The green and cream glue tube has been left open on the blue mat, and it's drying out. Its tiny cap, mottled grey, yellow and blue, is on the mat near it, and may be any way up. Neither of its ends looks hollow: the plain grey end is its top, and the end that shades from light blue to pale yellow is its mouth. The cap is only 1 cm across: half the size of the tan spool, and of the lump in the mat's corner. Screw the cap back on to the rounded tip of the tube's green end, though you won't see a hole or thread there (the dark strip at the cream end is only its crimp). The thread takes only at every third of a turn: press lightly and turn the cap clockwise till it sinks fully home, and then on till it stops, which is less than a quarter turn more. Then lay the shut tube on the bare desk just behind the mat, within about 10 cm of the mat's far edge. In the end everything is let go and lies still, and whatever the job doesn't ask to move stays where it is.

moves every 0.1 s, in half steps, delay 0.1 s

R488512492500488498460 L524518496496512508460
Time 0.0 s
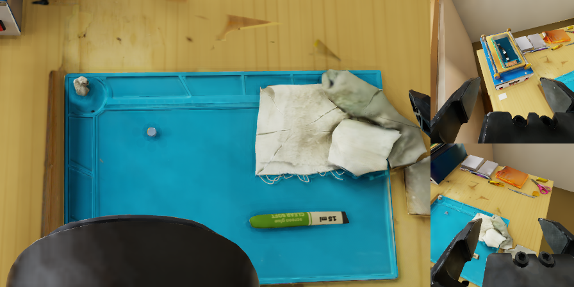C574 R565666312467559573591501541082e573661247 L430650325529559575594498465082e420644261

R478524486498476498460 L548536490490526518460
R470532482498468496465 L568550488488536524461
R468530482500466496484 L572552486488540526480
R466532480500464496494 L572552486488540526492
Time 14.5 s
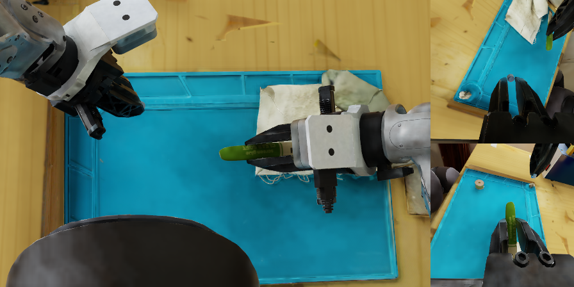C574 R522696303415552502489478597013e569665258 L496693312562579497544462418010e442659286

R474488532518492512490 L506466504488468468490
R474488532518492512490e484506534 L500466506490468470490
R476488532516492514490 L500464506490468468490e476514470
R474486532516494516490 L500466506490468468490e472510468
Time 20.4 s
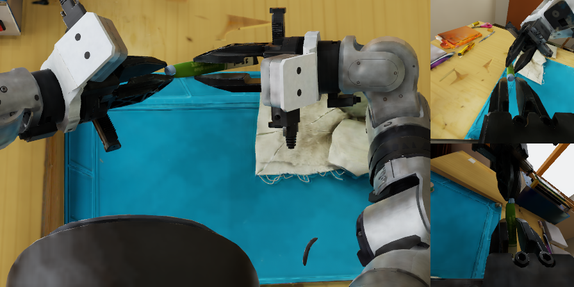C574 R510692322404529506490450586014e554668279 L504690319586537535539498408010e437672268

R494496500 L502496502562526524490
R496496500 L502498502562524524490
R496496500 L502498502562524524490
R496496500 L502496502562524524490
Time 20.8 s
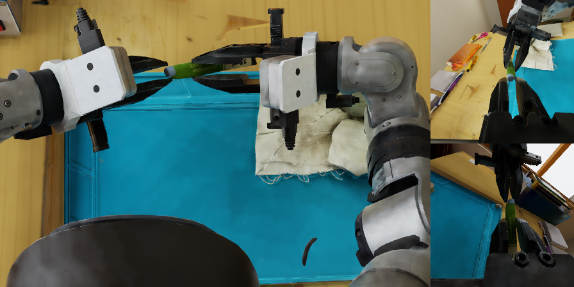C574 R509692321404528505490450586014e554668279 L503690319586538535522534409010e435670268

R496496500 L502496502562526524490
L502498502562526524490
L502498502562526524490
L502498500562524524490
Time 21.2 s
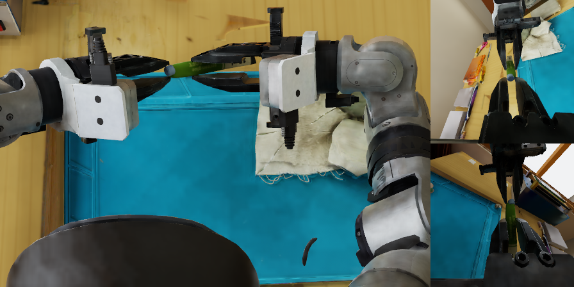C574 R509692322404528506490450586014e554668279 L503689320586538535501566424010e434668269

L500498500562524524490
L500498500560526524490
L502500500560526522490
L502500500560526522490e502496508
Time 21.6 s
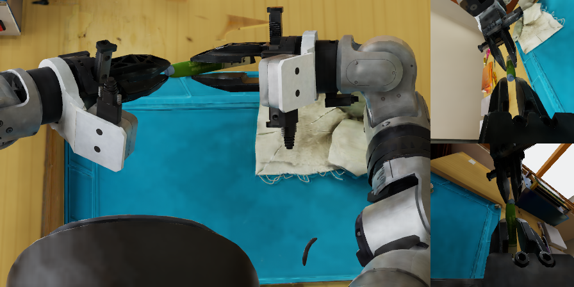C574 R509692322404528506490449586014e554668279 L503689320586538535483584449010e433666271

L502500500560526522490
L500498500560526524490
L500500500500500500490
L500500500500500500490
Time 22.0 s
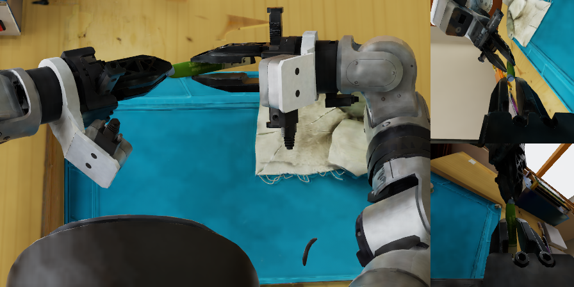C574 R509692321404528505490450586014e554668279 L503689320586538535467592480010e433665272

hold
L500498502508504502490
hold
L500498502510504504490
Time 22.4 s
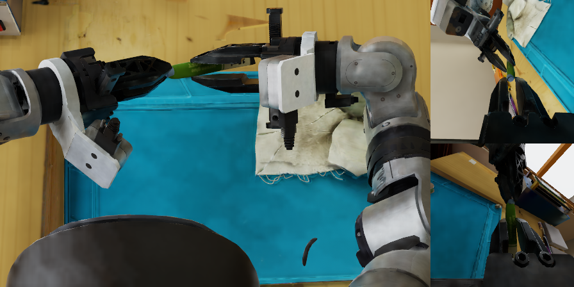C574 R509692321404528505490450586014e554668279 L503689320586538534468592478010e433665272

L500498502518506506490
L498498500516506506490
L494496498510504504490
L492496498506502502490
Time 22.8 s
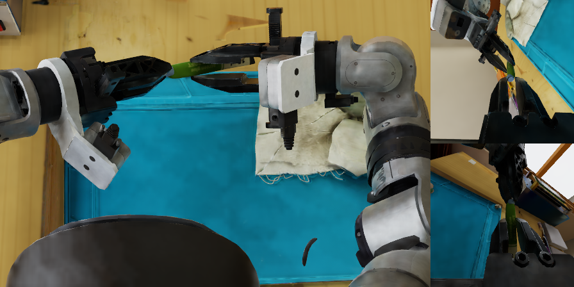C574 R509692321404528505490449586014e554668279 L503689320586538535465592484010e433665272

L492494498
R504500502 L490494498
R506500504 L488494498
R506502504 L490496498
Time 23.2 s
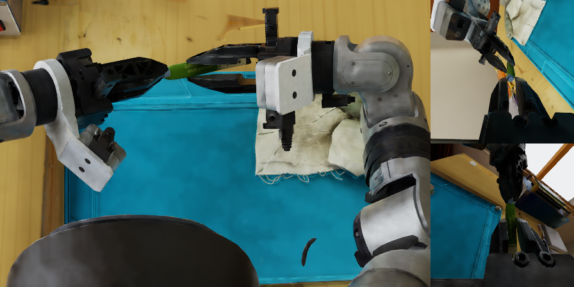C574 R508691321404527504489448585014e553668279 L502688319586538534465593485010e432664271

R508504504 L494496500
R510504504 L494498500
R510504504 L494498500
R508504504 L494498500
R508504504 L494498500
R508504504 L494498500
R508504504 L494498500
R508504504 L496498502506502502490
R510504504 L498498502512504504490
R510504504 L500500502516506506490
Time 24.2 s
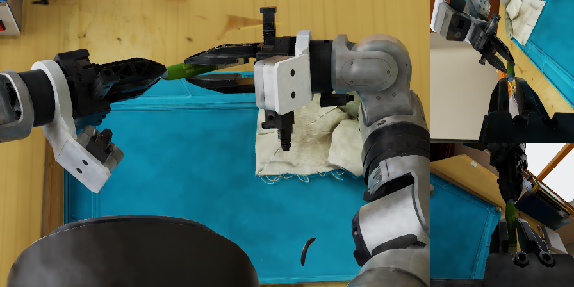C574 R508691321404527504489448585014e553668279 L501688319586537535465593487010e432664271

R508504504 L502500504518508508490
R508502504 L500500504512506506490
R506502502 L500500502506502504490
R506502502
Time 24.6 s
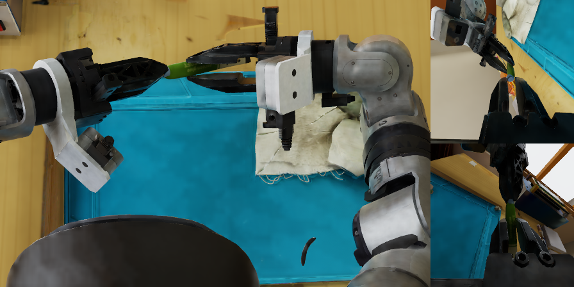C574 R508691321404527504489448585014e553668279 L502688320586538534461592495010e432664272

R504502502
R504502502
R504502502
R504502502
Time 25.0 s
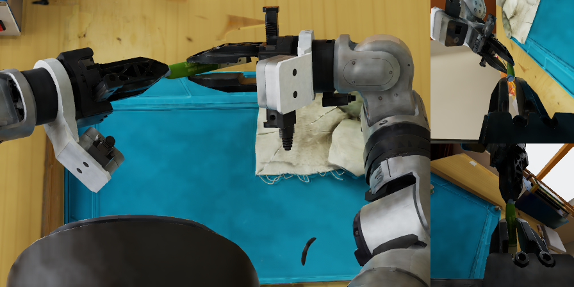C574 R508691321404527504489448585014e554668279 L502688320586538535461592495010e432664272

hold
L498500500502502500515
L496500500502502500515
L496500502502500500511
R492496496 L496498506
R492496496 L498498506
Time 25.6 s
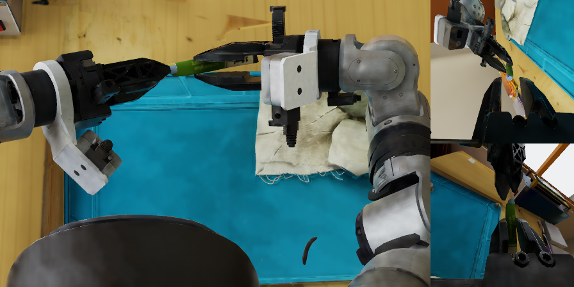C574 R510692322404529506490450586014e554667279 L502689319586539534460592496023e432664272

R494498496 L500498504
R496500496
L474488492
L448476482
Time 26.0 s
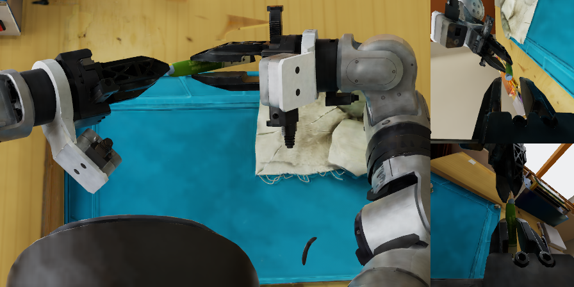C574 R509692322404528505490449585014e554667279 L501689320585539535460592496023e431663271

L458476480
R494508510490510494490 L462470484500504494500
R488516522480522490490 L450470488498504494500
R490516518482516490490 L454480490
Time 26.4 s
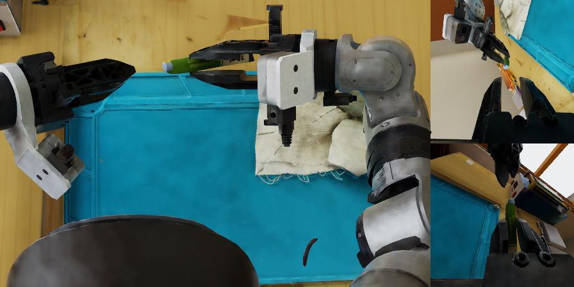C574 R508692323405529510494453588014e554668278 L490685317585539535459591497023e426658267

R488516522482518488490 L452478492
R488518526480524486490 L442476492
R490514520484518488490 L448482496
R490516520482520488490 L448480496
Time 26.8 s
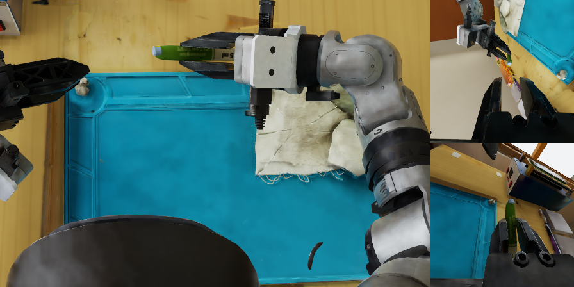C574 R506694327408536516502462593014e556668276 L482682316585539534459591497023e422652264

R490518526480524488490 L440476496
R492512520484518490490 L448482496
R494516522482520488490 L474492498
R488516526480522488490 L494498500
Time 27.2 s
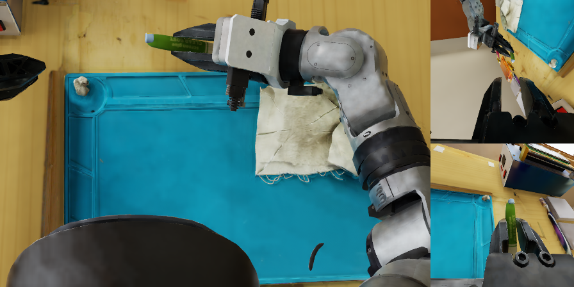C574 R505698330413544523512474596014e556668276 L474679315586537534461592496023e421647262

R484518534476528484490 L494502502
R484520534474530484490 L494500502
R486520534472532482490 L494500502
R488522534472532482490 L496500500
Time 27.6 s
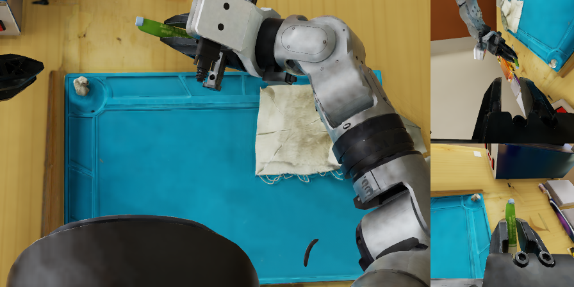C574 R501701335422555530527487595014e553668279 L474679315586538534461592496023e421647262

R488520534474530482490
R490522534474530484490
R496516522482520488490
R502520514488514492490
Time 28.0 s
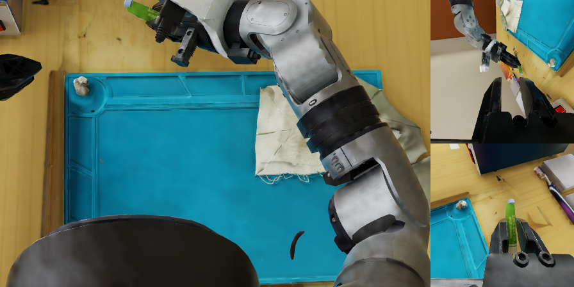C574 R499704340432566532542499591014e547667284 L473679315586538534461592496023e421647262

R504520510496508494490
R498518510498504496490
R498514510
R498512510502502496490
